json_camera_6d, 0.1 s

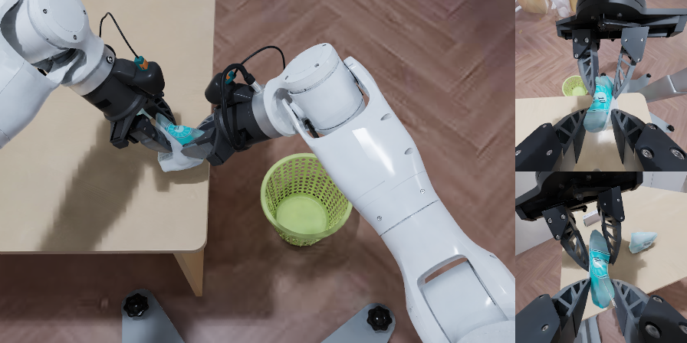R -102 -45 818, -78 23 58, 29 -70 66, 30. L -143 -55 813, 51 49 70, -8 84 -53, 32. Camera 818, 0 -42 -91
{"right": {"position": [-0.102, -0.045, 0.818], "rotation": [-0.561, -0.677, -0.476, 0.285, -0.698, 0.657], "gripper": 0.030}, "left": {"position": [-0.143, -0.055, 0.813], "rotation": [0.855, -0.213, -0.473, -0.082, 0.845, -0.528], "gripper": 0.032}}

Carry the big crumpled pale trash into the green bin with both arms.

{"right": {"position": [-0.069, -0.078, 0.795], "rotation": [-0.605, -0.611, -0.511, 0.275, -0.762, 0.586], "gripper": 0.000}, "left": {"position": [-0.112, -0.086, 0.793], "rotation": [0.829, -0.208, -0.519, -0.060, 0.890, -0.453], "gripper": 0.000}}
